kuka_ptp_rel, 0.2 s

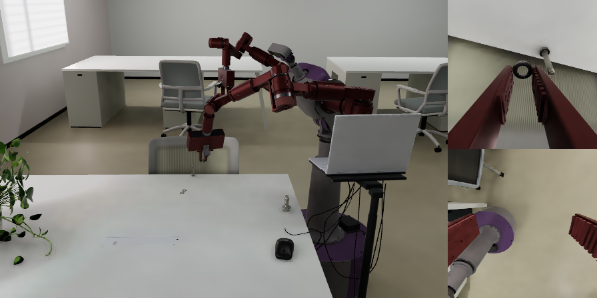R joints 81 24 -10 -117 118 104 56, 289 -415 283, 2 3 -100, -5 -100 -3, 92. L joints 133 -89 -145 -67 -132 42 -133, 547 -26 98, -1 -42 -91, 100 -5 1, 18. Camera 1087 1738 816, -32 -88 -34, -94 34 0

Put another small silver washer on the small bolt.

L: PTP_REL {A1 3.39, A2 -0.30, A3 -2.96, A4 5.50, A5 -0.54, A6 0.54, A7 1.96}
L: GRIP(4.2)
